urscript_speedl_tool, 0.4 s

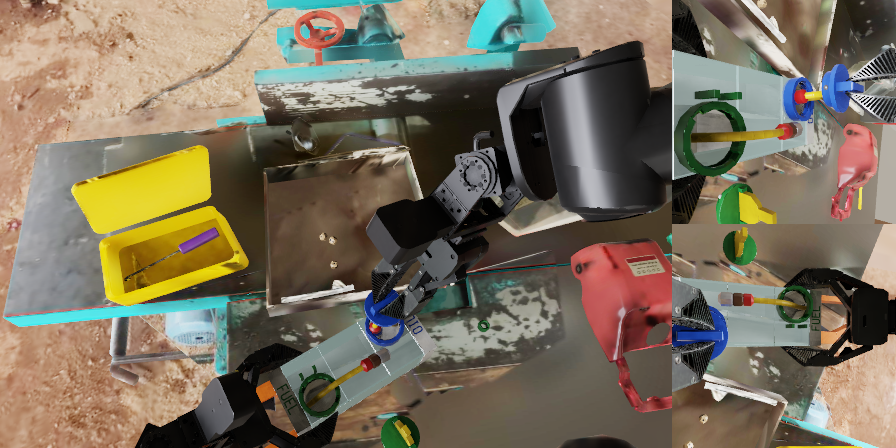R 63 617 222, -39 90 -21, -52 -2 86, 11. L -14 725 146, 75 50 44, 51 0 -86, 86. Camera 757, 0 88 48, 100 0 0

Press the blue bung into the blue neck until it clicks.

speedl(in_tool([0.016, -0.017, -0.004, 0.03, -0.02, 0.04]), a=5) # right
rq_move(255) # right
speedl(in_tool([0.000, 0.000, 0.000, 0.00, 0.00, 0.00]), a=5) # left
rq_move(132) # left
